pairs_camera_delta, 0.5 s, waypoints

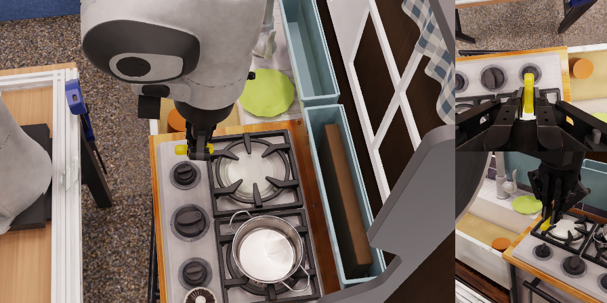R -45 -12 804, -14 47 87, 0 -88 47, 12. Camera 803, 0 -48 -88

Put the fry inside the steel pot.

position x=+88 y=+98 z=-57 rotation rx=+0.9 ry=-3.1 rz=-20.4 grip=-12
